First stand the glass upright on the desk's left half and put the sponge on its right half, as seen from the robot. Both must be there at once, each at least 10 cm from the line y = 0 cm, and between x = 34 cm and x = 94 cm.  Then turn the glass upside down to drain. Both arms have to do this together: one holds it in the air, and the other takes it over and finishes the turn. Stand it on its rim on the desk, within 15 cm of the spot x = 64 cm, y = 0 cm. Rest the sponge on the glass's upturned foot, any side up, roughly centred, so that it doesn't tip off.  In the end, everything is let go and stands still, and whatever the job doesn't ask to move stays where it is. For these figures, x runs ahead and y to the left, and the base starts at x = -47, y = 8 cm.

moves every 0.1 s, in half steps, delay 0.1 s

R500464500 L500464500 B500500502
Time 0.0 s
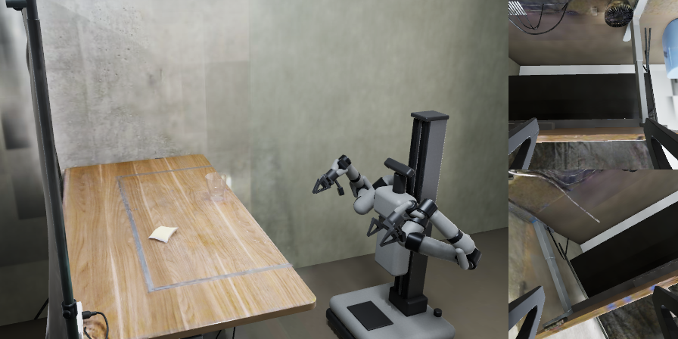C520 R573730799428565474498460408089e650754863 L618732680428564473535499406090e713747672

R501428498 L500428500
R501406496 L499406504
R502410494e428452504 L498408506
R502410494e443444498 L496408505500504506500
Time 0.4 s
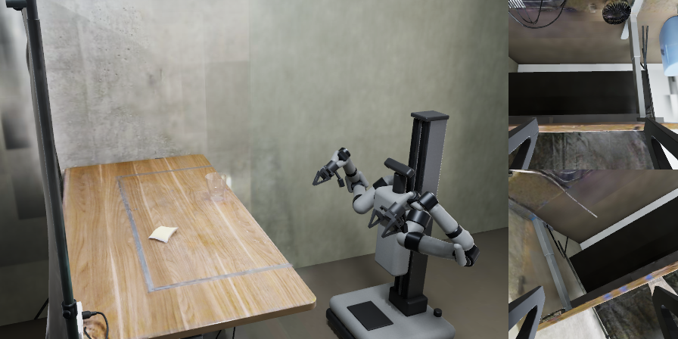C520 R573717799429565474498460408089e643748864 L619719679428564471536499407090e708740668

R501442496 L496452505503502497500
R503436499 L497448501503500492500
R502418501 L498420499503500503500
R501436498 L502430501501498498500
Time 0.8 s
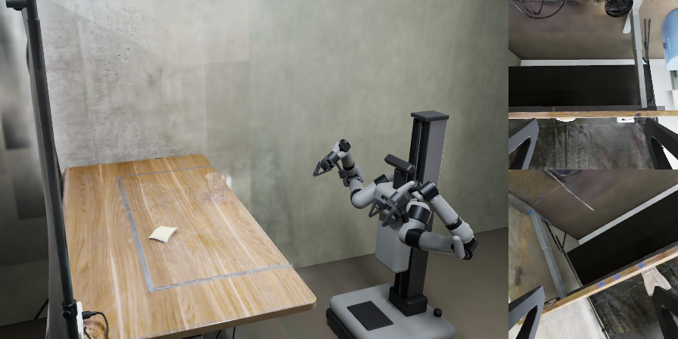C520 R573705799428565474498461408089e637739864 L618708679428564473535500406090e705731666

R501432496 L500426500499500502500
R501454498 L502444501499500496500
R500436500 L502432501499500502500
R500452500 L504446501499498497500
